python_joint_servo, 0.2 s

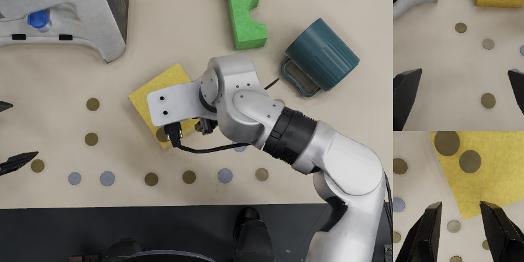R joints -92 -33 71 8 17 47 71, 290 -7 80, -7 23 -97, 96 28 0, 35. L joints -9 63 16 14 -23 16 -80, 255 267 78, 39 -66 -64, -82 -56 7, 85. Camera 138 -15 852, 16 1 -99, 5 -100 0
right.servo_j([-1.613, -0.584, 1.238, 0.133, 0.293, 0.828, 1.246])
right.gripper.move(0.035)
left.servo_j([-0.158, 1.107, 0.286, 0.243, -0.394, 0.277, -1.403])
left.gripper.move(0.085)

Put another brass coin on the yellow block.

right.servo_j([-1.540, -0.748, 1.208, -0.024, 0.315, 0.849, 1.224])
right.gripper.move(0.036)
